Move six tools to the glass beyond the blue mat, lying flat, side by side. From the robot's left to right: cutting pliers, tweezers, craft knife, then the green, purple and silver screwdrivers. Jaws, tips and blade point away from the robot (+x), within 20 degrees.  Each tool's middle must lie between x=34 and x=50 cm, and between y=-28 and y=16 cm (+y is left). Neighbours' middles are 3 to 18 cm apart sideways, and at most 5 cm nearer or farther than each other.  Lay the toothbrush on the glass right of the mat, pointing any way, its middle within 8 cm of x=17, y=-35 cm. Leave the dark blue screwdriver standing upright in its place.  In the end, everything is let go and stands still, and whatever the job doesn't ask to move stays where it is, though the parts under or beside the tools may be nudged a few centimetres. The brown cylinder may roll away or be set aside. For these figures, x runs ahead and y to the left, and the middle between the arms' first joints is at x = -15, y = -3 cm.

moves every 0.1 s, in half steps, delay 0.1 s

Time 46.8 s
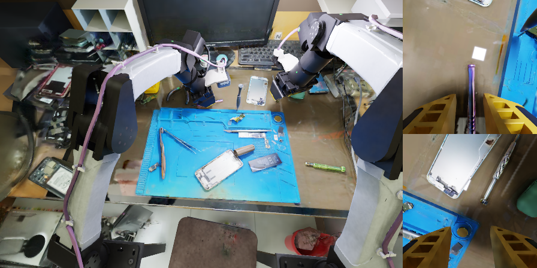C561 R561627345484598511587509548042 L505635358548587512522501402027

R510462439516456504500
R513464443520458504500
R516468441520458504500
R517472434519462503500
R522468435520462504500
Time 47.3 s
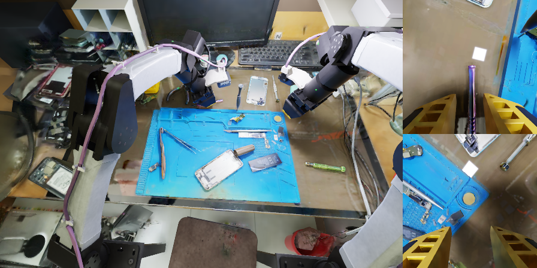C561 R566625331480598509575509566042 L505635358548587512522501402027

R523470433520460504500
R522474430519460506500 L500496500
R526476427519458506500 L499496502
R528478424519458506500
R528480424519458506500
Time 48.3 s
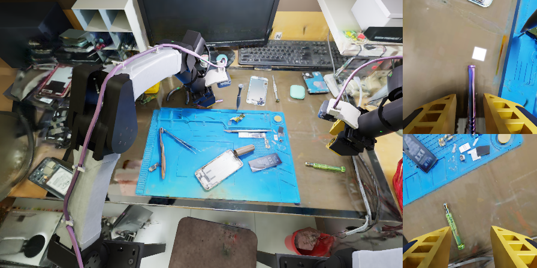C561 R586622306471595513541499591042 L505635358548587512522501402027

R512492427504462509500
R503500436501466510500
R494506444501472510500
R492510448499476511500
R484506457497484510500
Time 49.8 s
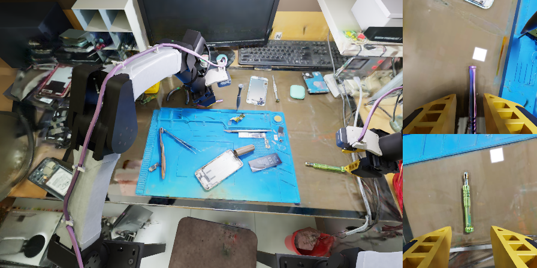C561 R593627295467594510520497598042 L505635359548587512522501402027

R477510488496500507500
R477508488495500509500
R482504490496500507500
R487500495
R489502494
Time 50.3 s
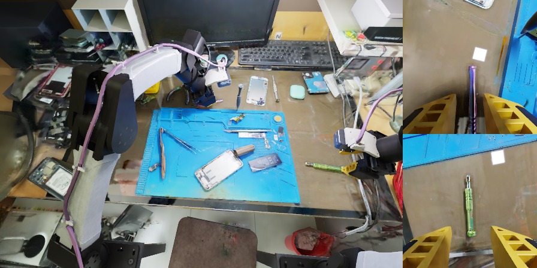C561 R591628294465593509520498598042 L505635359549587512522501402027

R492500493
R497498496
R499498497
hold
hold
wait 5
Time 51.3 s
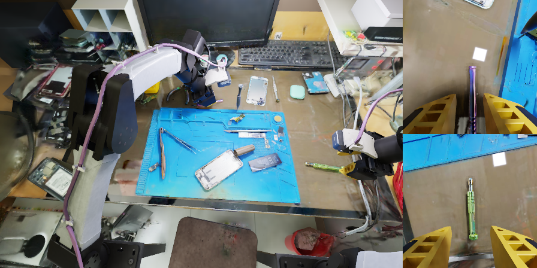C561 R590629294464593508520499598042 L505635359549587512522501402027

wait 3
L501506498
L500512500
L499512497
L498520499
L499526497
L499524497
L499528497
L498532499
L498532499
L499530497
L499530497
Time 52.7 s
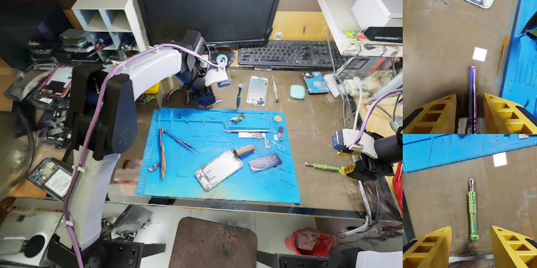C561 R590629293464593508520499598042 L505635359549587512522501402027

L499530497
L501528498
L501528498
L498524499
L500516500
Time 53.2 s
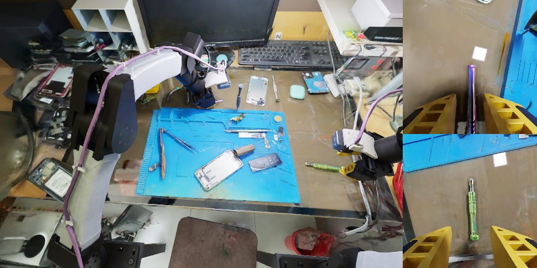C561 R590629293464593508520499598042 L505638358548587512522501402027

L500510500
L500506500
L498504499
L499504497
L500504496
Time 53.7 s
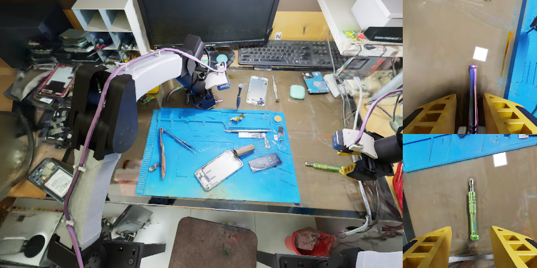C561 R590628294464593508520499598042 L505638359549586512522502402025

L499504497
L497504496
L497504496
L499504497
L499504497
L499504497
L499502497497500501495
L499502497497500501495
L499502497497500501494
L499502497497500501494
L498502499499500502494
L497502501499500502494
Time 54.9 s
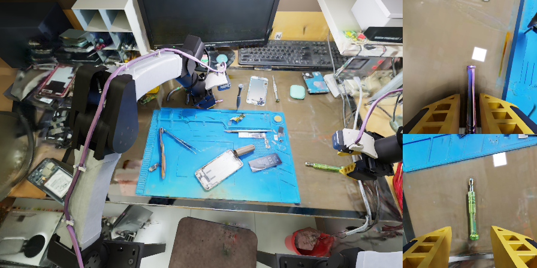C561 R590628294464593508520499598042 L506638358549586511521501402016

L496502503501498503494
L498500504501498503495
L497500501501498503495
L496500503501500503495
L496500503501500503495
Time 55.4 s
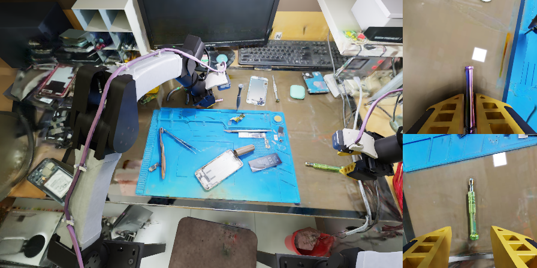C561 R590628294464593508520499598042 L506638359550586511521501402009

L496500503501498503495
L496500498499498502507
hold
hold
hold
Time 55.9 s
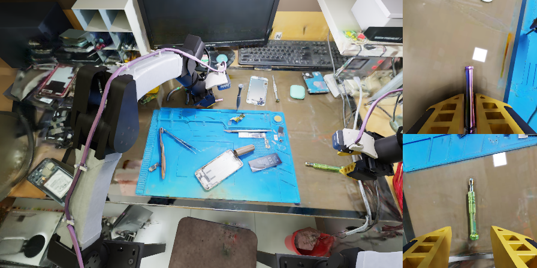C561 R590628294464593508520499598042 L505638359548587511522501402009

hold
L499476497
L499452497
L498418495
L502386496502502496500
L505376491504508493500
L503378479505514491500
L498394458505524491500
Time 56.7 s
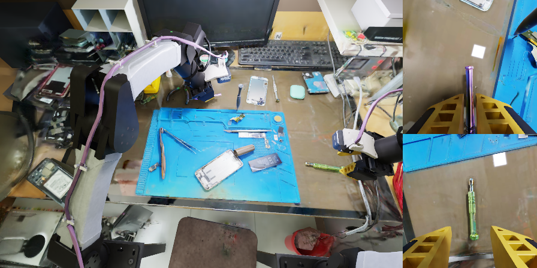C561 R590628294464593508520499598042 L503629357544589508520498402009

L495396443506530489500
L495392429510536485500
L498390415513540480500
L504408409513540475500
L510430410514540474500
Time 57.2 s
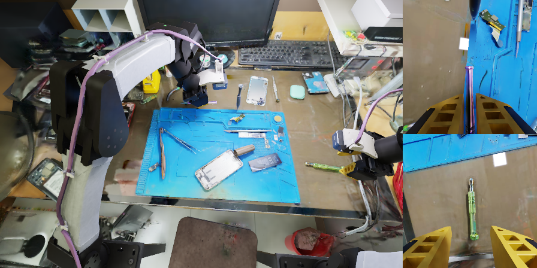C561 R590628294464593508520499598042 L497625341542591495503493400009

L517444427514536474500
L527458437517538473500
L536464442520540472500
L540464447520536472500
L542472457521534475500
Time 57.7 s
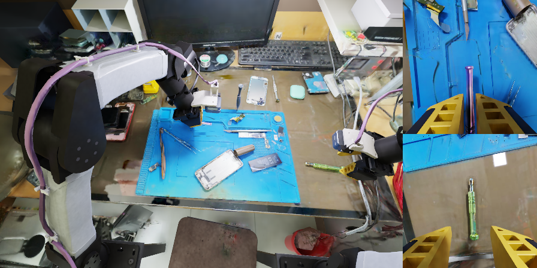C561 R590628294464593508520499598042 L495631326540590484485489402009

L542478473522530473500
L540482481521526475500
L537472491519520474500
L538468500519516474500
L538468505518512476500
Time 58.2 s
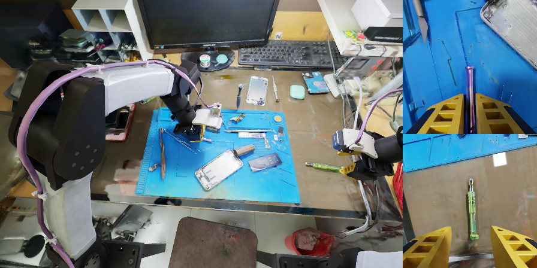C561 R590628294464593508520499598042 L496637321539590481475491404009

L536472506515510476500
L532478504513510480500
L530482503512510482500
L527484501511508483500
L525488500510508485500
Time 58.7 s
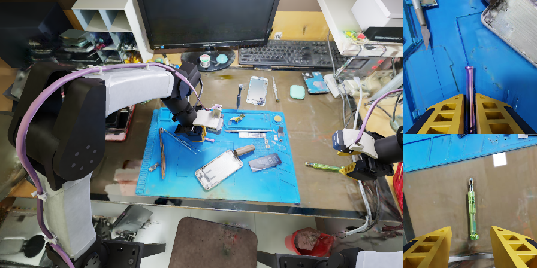C561 R590628294464593508520499598042 L497638322543589483472495404009

L522494501509506487500
L522498501509506487500
L522498498508506489500
L522498498508506489500
L522498498508506489500
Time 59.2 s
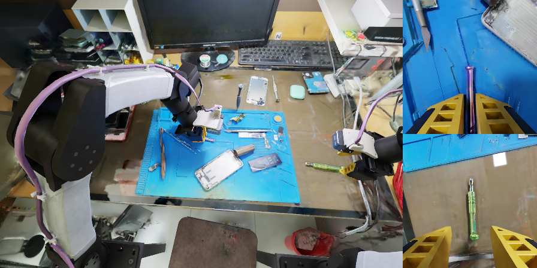C561 R590628294464593508520499598042 L498638322543589483472495404009

L522498498508506489500
L522498498508506489500
L522498498507506488500
L522498498506506489500
L522498498506506489500
L522498498506506489500
L522498498506506489500
L522498498506506489500
L522498498506506489500
L522498498506506489500
L522498498506506489500
L522498498506506489518
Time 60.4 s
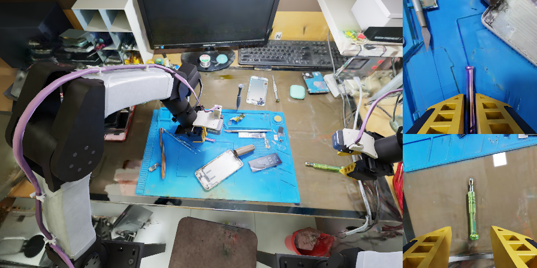C561 R590628294464593508520499598042 L498638322544588484472496404009

L522498498506506489518
L521498500507506490511
L518498501507506490500
L518498501507506490500
L518498501507506490500
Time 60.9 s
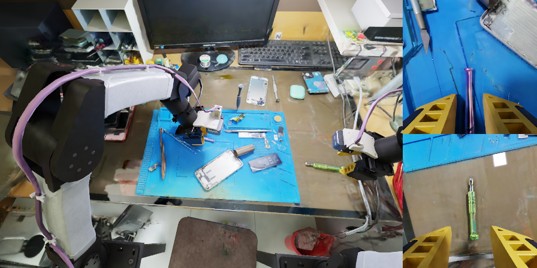C561 R590628294464593508520499598042 L498638321544588483472496404026

R491510500503500506495 L511472504507504492500
R483518502504500514495 L504448505507504492500
R474538506506502522493 L498422508507504492500
R464556508508502527495 L492396511507502490500
R468564508507500524500 L482386516507492490516
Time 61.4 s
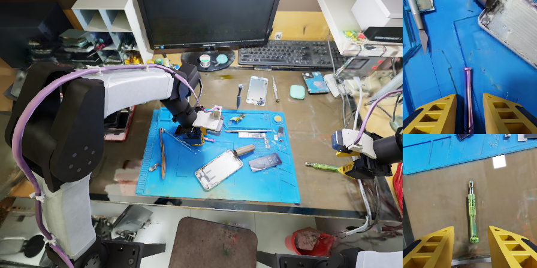C561 R588631294460591509521499598034 L498636321544588482470495405026

R476566510507500520500 L474386515510480490516
R486554513508500514500 L466392513509468491508
R490548510508500511500 L460404510507458490500
R491540509506500510500 L458424507504450493500
R490534506504500509500 L458434511505446491500
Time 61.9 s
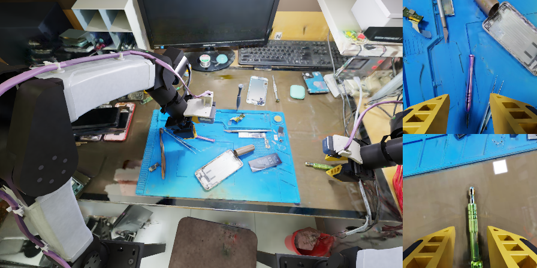C561 R586638295456589511521498598033 L490626322546589491487496401042

R490528501501500510500 L461436522509444491500
R488524500501500510500 L462432527515442490500
R488522498500500512500 L463430530516442491500
R488522498501500510500 L463430530516442491500
R488522498501500510500 L462432532516440491500
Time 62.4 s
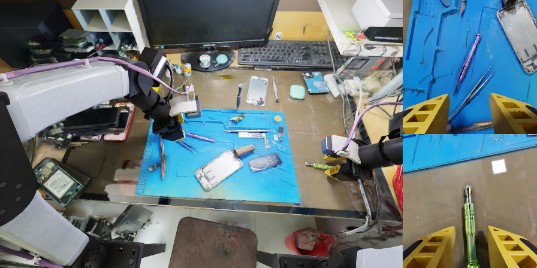C561 R586639295455589512521497598033 L480622321543590504521494402042

R489518496500500509500 L460434533516440491500
R494510499 L458434532516440491500
L456434531518442492500
L454434530518442492500
L454434530518442492500
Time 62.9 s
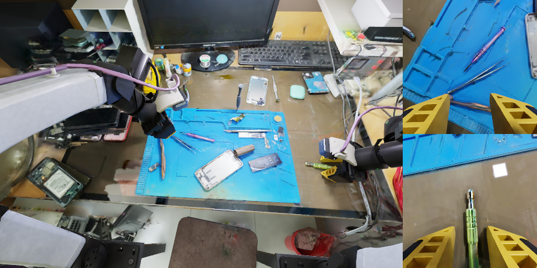C561 R585641295452587512521498598033 L470619322536591520556496417042

L454434530520440493500
L452434529520440493500
L451434528520440493500
L450434530520440493500
L450436530522440494500
